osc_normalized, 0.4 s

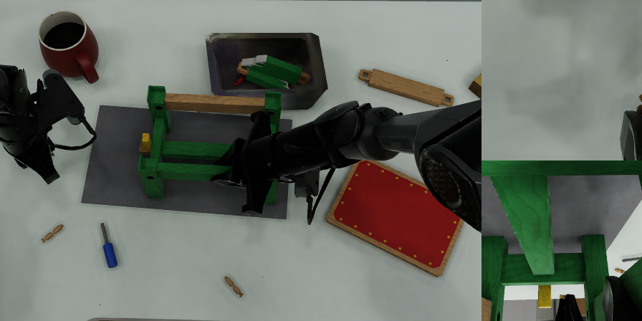R 336 57 88, 5 68 -73, -100 7 -1, 14. L 370 330 54, 3 0 -100, -79 -61 -2, 6. Camera -23 23 955, 40 1 -92, 2 -100 0

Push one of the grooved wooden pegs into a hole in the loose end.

[0.000, 0.000, 0.000, 0.000, 0.000, 0.000, 1.00, 0.123, -0.053, -0.011, 0.006, 0.002, -0.438, 1.00]
